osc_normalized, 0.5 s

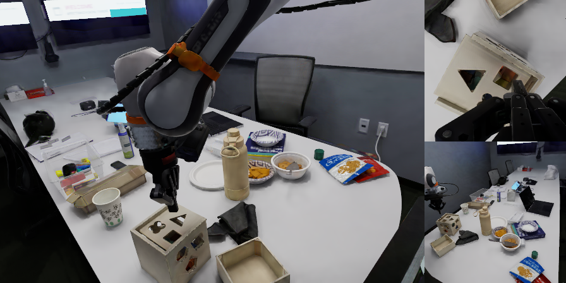R 481 310 225, -6 -2 -100, -64 77 3, 0. Camera 37 523 613, 71 -56 -43, -65 -75 -10

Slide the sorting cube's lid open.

[0.097, 0.135, -0.149, 0.015, -0.042, 0.174, 1.00]
